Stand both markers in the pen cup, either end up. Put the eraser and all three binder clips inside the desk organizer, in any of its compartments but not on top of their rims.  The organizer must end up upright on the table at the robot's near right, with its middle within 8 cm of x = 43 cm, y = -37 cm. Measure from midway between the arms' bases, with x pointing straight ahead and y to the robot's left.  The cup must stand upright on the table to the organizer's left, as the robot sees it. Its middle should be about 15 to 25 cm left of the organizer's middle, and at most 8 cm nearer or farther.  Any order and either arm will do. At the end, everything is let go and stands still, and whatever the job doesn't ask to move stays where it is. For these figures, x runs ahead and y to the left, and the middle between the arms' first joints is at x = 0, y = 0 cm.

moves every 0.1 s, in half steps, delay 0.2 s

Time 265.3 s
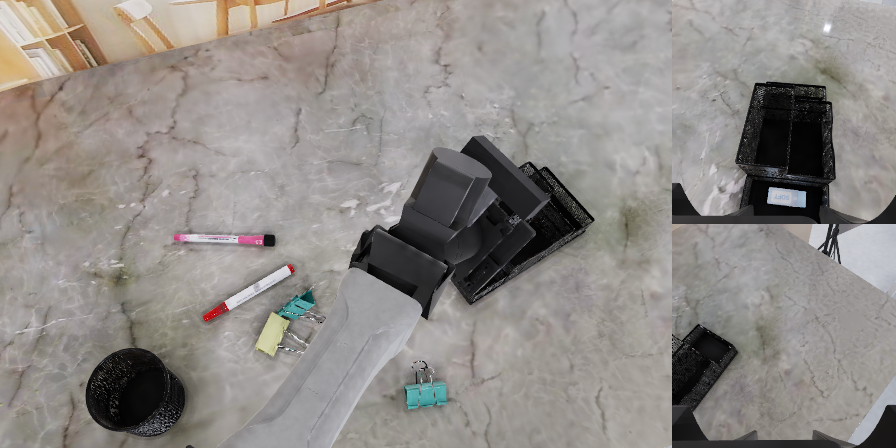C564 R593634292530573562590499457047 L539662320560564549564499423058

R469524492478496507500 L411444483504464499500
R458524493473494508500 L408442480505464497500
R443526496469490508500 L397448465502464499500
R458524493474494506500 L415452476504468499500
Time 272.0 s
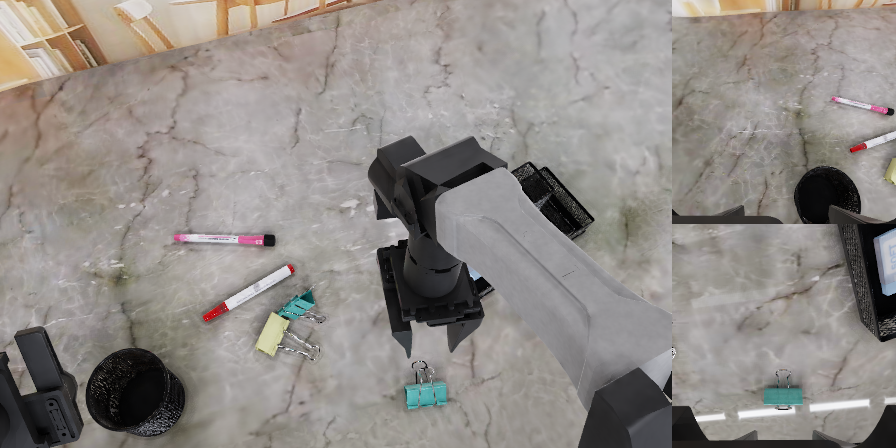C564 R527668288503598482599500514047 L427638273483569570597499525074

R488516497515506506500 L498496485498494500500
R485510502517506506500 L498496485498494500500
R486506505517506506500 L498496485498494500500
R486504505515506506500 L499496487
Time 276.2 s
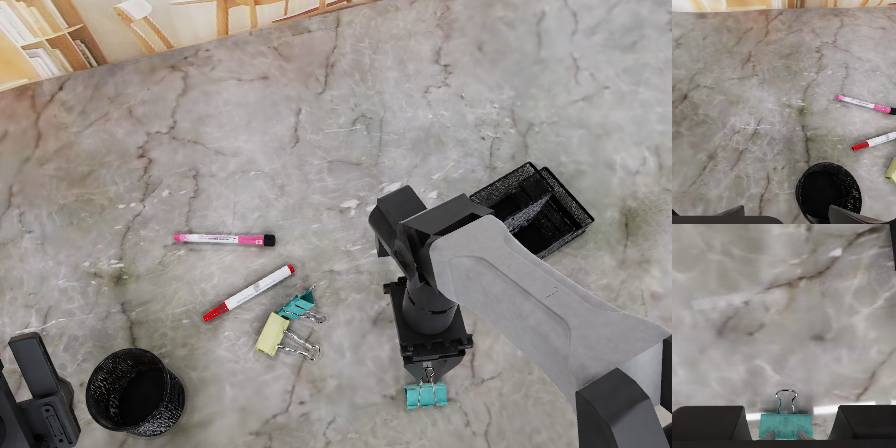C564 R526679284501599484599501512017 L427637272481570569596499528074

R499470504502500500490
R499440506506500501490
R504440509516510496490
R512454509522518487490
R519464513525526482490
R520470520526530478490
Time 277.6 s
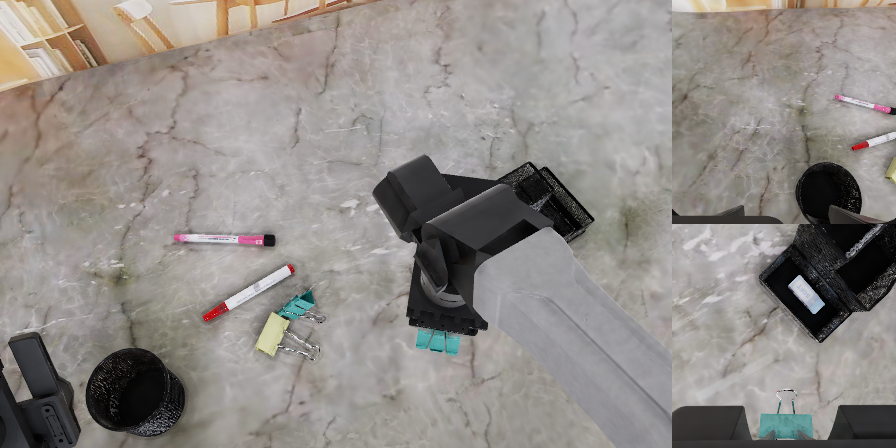C564 R530660297517596524596490475017 L427637272481570569596499528074

R529478555535536476490
R528484559535536476490
R525486562535536476490
R523490564537538477490
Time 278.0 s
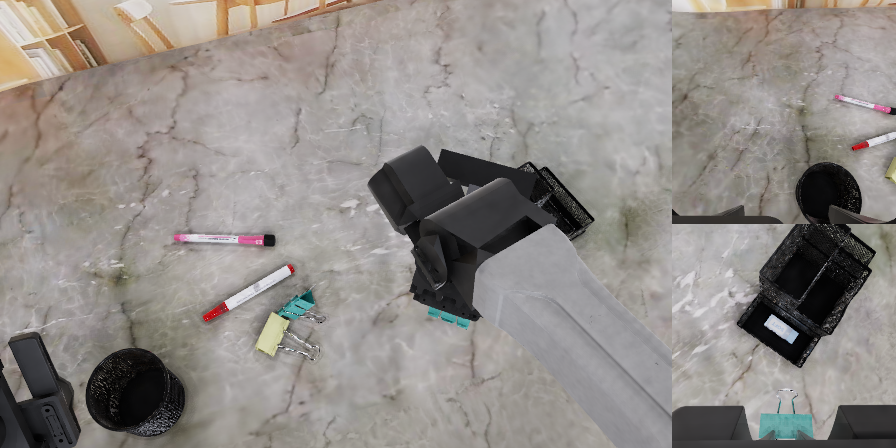C564 R533656304530588536589487457017 L427637272481570569596499528074

R521496563537538477490
R521500561537536477490
R520504559537536477490
R520504559539536477490
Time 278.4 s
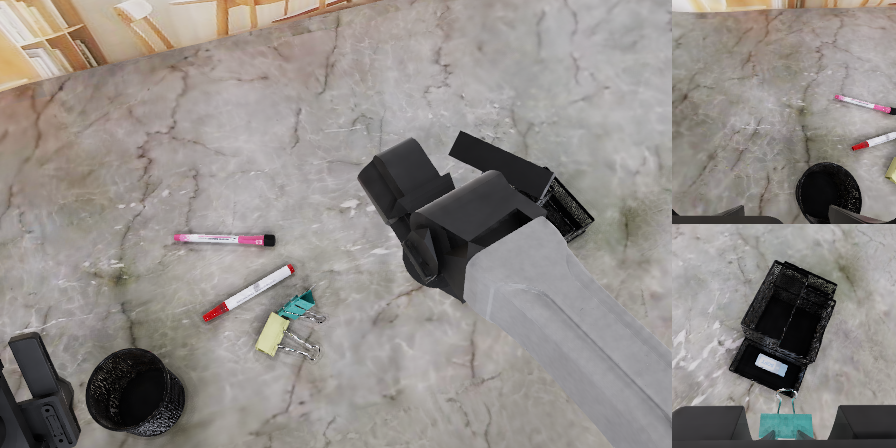C564 R537653311545578543579488439017 L427637272481570569596499528074

R518508552539536475490
R520512544538534475490
R517514537536532474490
R516516533533530476490
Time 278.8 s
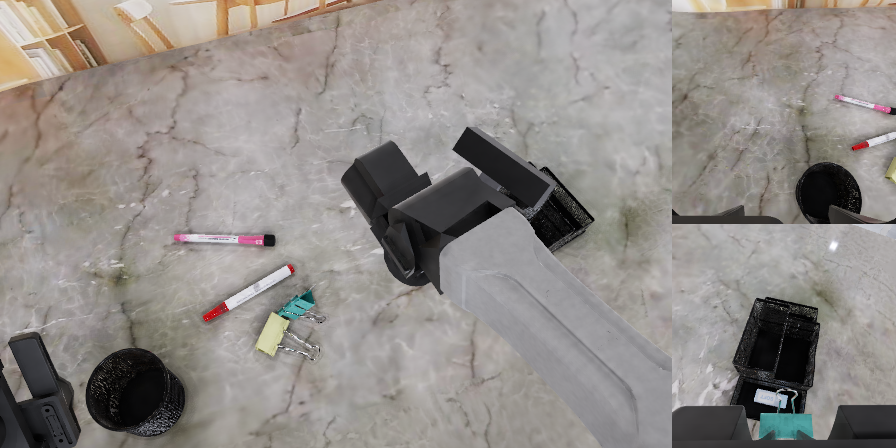C564 R540653317560565547566494425017 L427637272481570569596499528074

R513522522523524481490
R509526513514516485490
R509528506507510487490
R506530501501506488490
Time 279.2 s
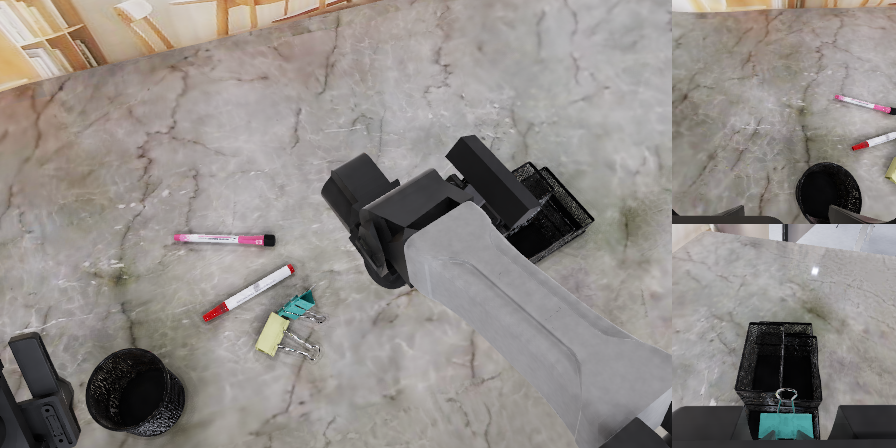C564 R541655320570554548555502417017 L427637272481570569596499528074

R506536500497504489490
R505536497495502488490
R505540495492500490490
R506544493490500489490
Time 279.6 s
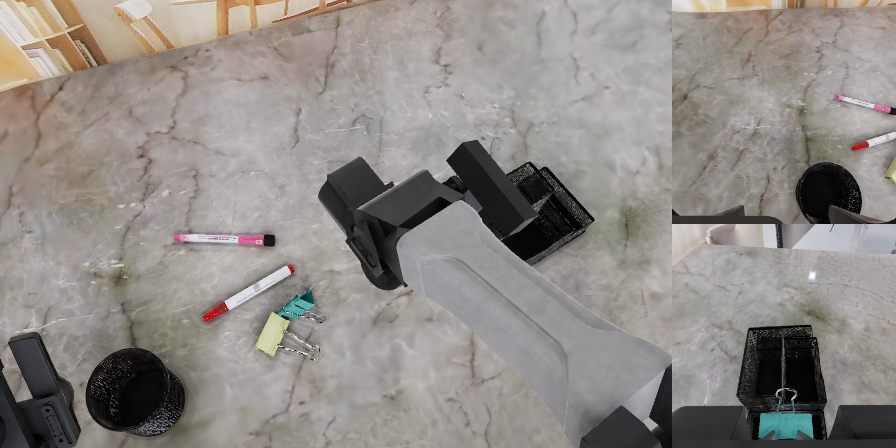C564 R541656321571552548553506415017 L427637272481570569596499528074

R506542493490500489490
R503538497492498490490
R502534499492498492490
R502534499494498492490
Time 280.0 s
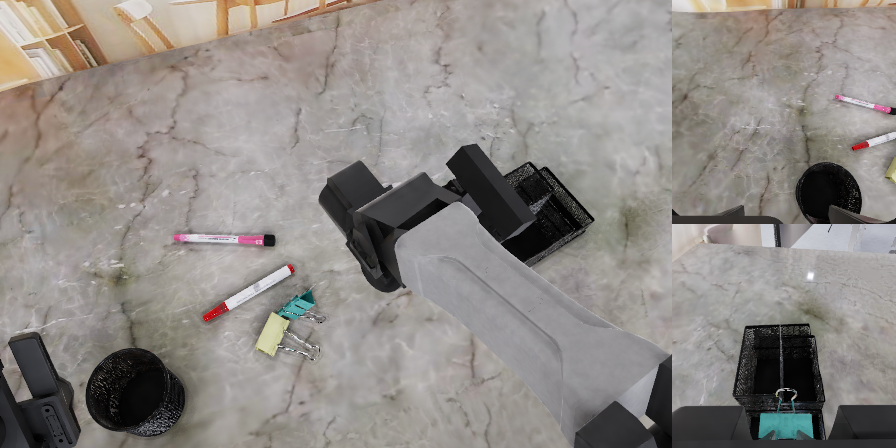C564 R541657321571552547552505415017 L427637272481570569596499528074

R502532499494498492490
R502532499494498492490
R502528499494498490490
R502528499494498492490
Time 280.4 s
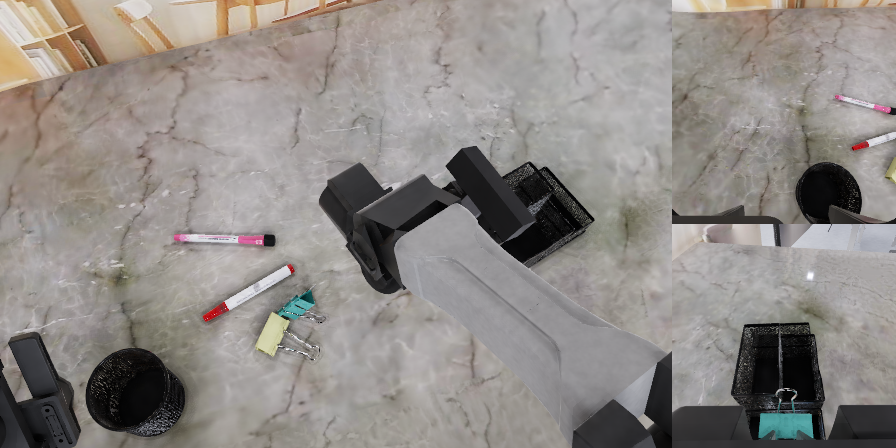C564 R541658321571552547552505415017 L427637272481570569596499528074

R502528499494498492490
R502528499494498492490
R502528499494498492490
R502526499494498492490
R502524500494498492490
R500518500494498492490
R500512500496498493490
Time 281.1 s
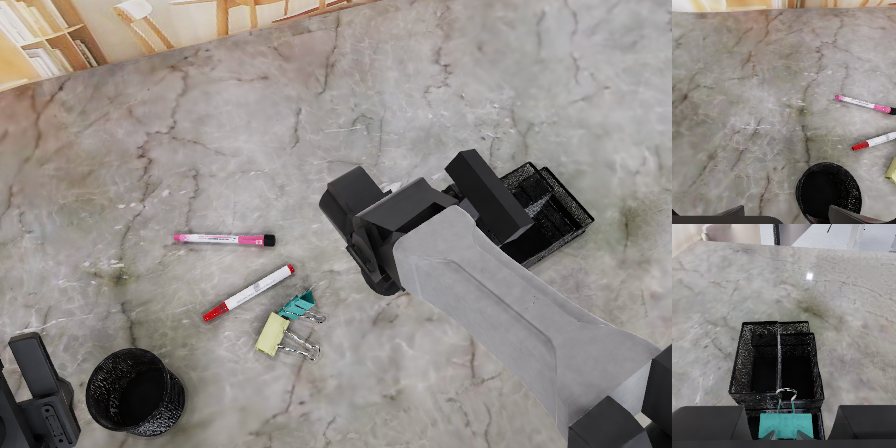C564 R541659320572552546552503415017 L427637272481570569596499528074

R500510500497498495490
R500508500497500495490
R502508500
R502508500497500495490
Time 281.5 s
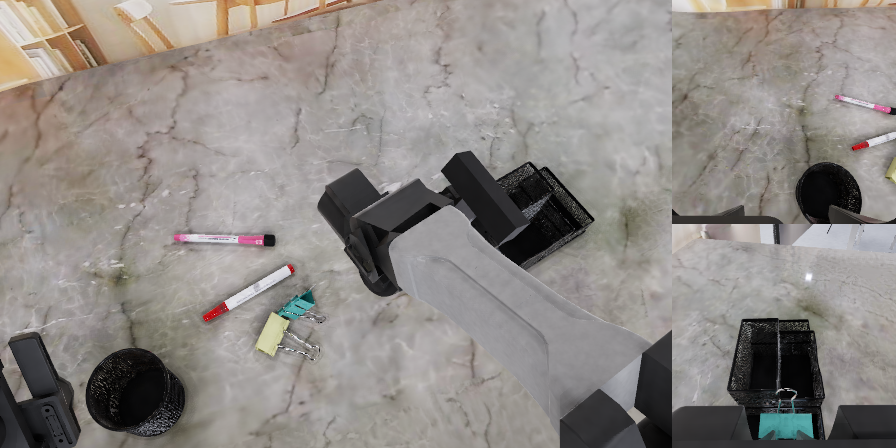C564 R541660320572551546553502415017 L427637272481570569596499528074

R502508500
R502506500
R502506500
R502506500
R502506500
R502506500
R500506500
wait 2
R500496500
R500496500
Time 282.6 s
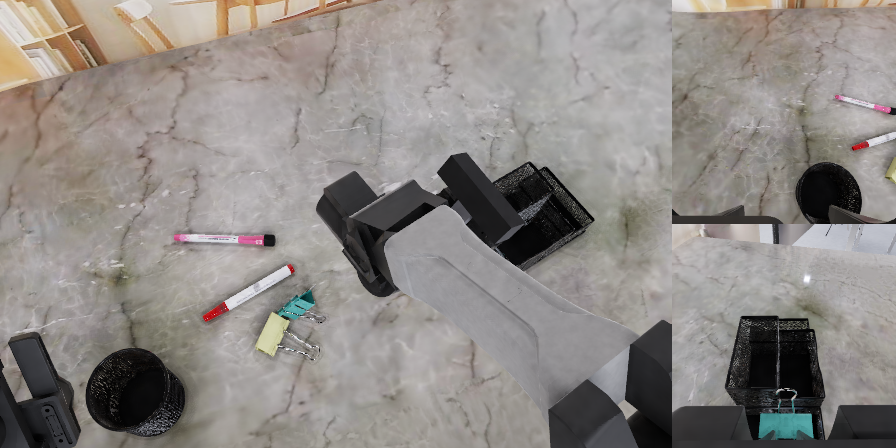C564 R541661321573551546553501415017 L427637272481570569596499528074

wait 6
R498514500499498498490
R498526500
R499534498497496497490
R501538496
R501540496
R500538500
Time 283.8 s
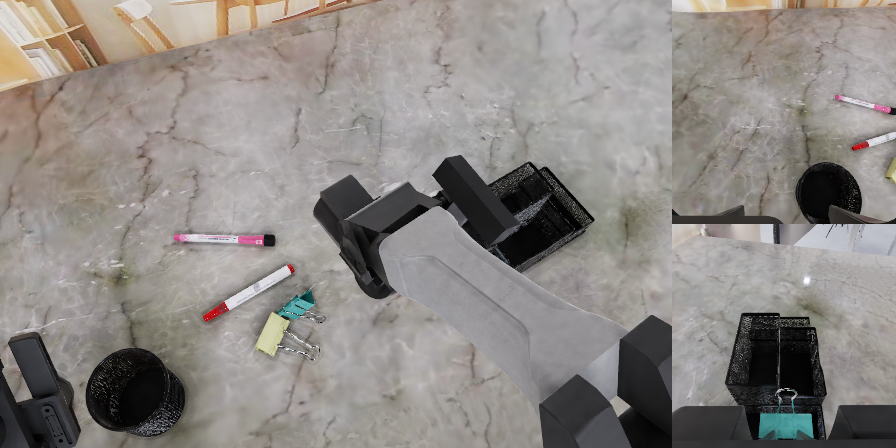C564 R541664320574550546553499415017 L427637272481570569596499528074

R498536500
R500528500
R500528500
R500530500
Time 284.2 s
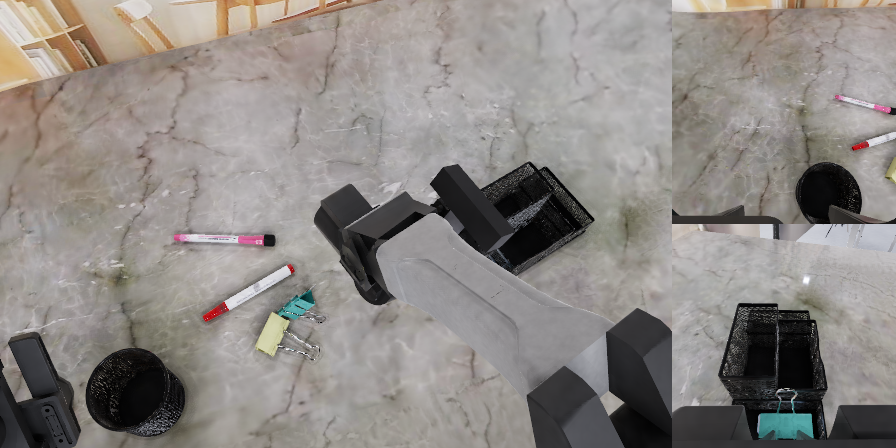C564 R541667320574550546553499415017 L427637272481570569596499528074

R500528500
R500524498
R500518498
R502516499
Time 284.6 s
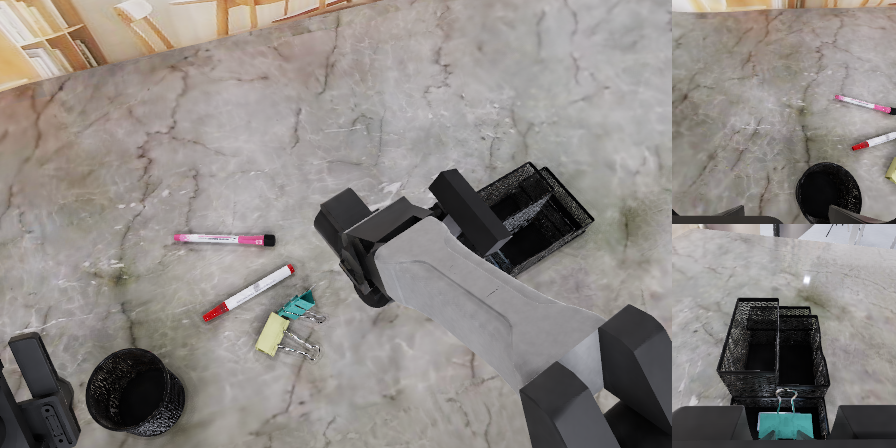C564 R541669320573550546553499415017 L427637272481570569596499528074

R504518499500500500490
R504516499
R504516499
R504516499
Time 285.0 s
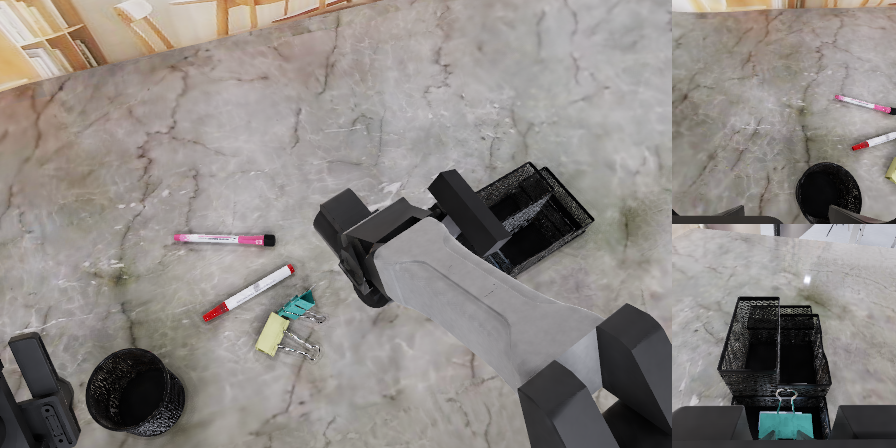C564 R541669320573550546553499415017 L427637272481570569596499528074

R504514499
R504514499
R504514499
R504514499
R504514499
R504512499
R502508499
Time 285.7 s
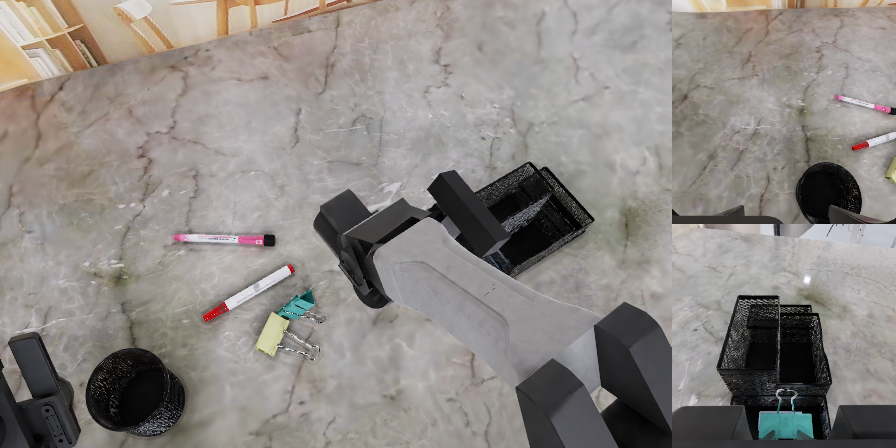C564 R541670320573550546553499415017 L427637272481570569596499528074

R502504500
hold
hold
hold
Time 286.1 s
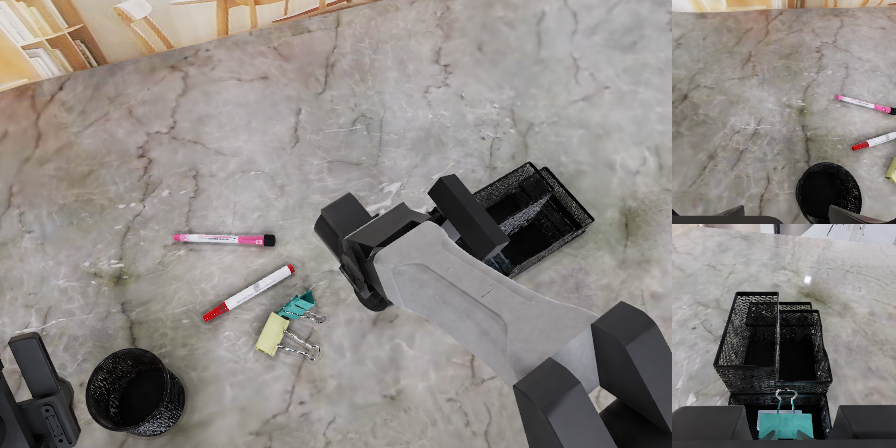C564 R541671320573550546553500415017 L427637272481570569596499528074

hold
hold
hold
hold
hold
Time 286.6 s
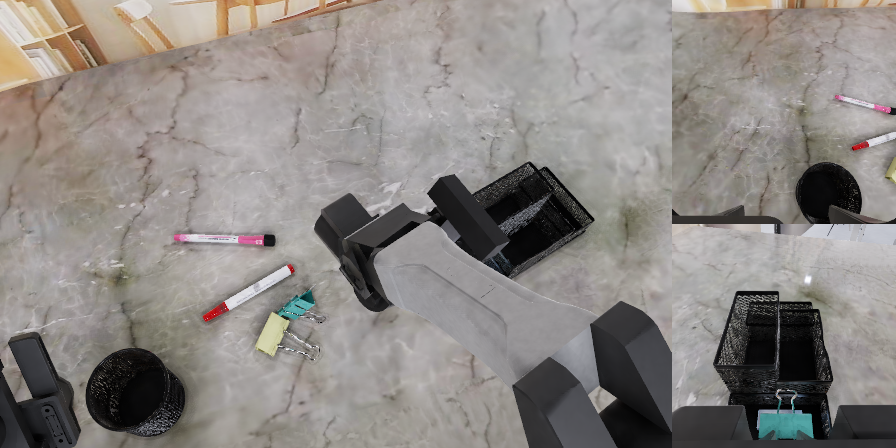C564 R541671320573550546554500416017 L427637272481570569596499528074

R500500500500500500514
R498500500500500500512
R498464501503500503511
R497430503507502506500
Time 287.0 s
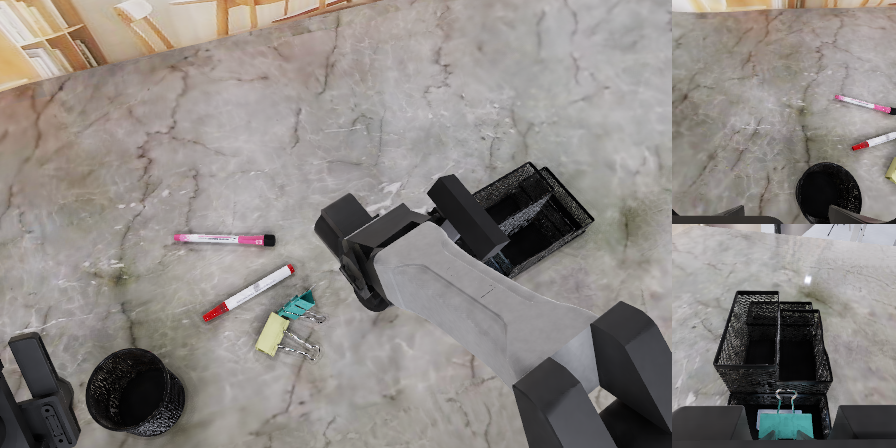C564 R541671320573550546554499416030 L427637272481570569596499528074

R498408501504502507500
R496388499503502511500
R488394491495504526500
R485412480485506535500
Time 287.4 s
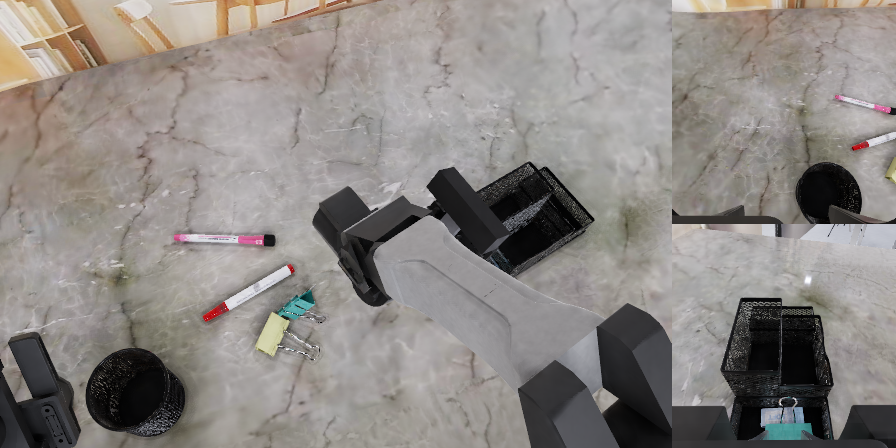C564 R540665322573550547554501416027 L427637272481570569596499528074

R472444472474510543500
R463468468469512548500
R450474462468512552525
R440478460468514552525
